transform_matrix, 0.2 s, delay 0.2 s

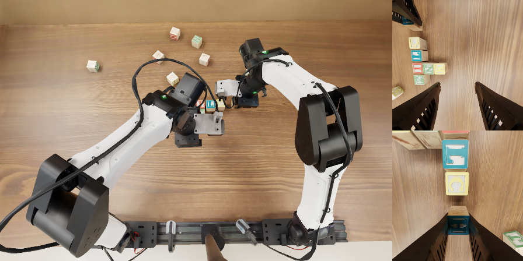R 407 -105 28, -1 22 -97, 100 1 0, 29. L 283 34 97, 8 -29 -95, -100 -2 -8, 57. Camera 65 30 786, 31 0 -95, -2 -100 -1
right matrix: -0.011 1.000 -0.007 0.407 0.975 0.012 0.223 -0.105 0.223 -0.005 -0.975 0.028; gripper: 0.029
left matrix: -0.002 -0.997 0.079 0.283 -0.957 -0.021 -0.291 0.034 0.291 -0.077 -0.954 0.097; gripper: 0.057

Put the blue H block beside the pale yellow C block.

right matrix: -0.019 1.000 -0.012 0.407 0.971 0.021 0.238 -0.103 0.238 -0.008 -0.971 0.028; gripper: 0.022
left matrix: -0.003 -0.997 0.080 0.283 -0.954 -0.021 -0.298 0.033 0.299 -0.077 -0.951 0.099; gripper: 0.058
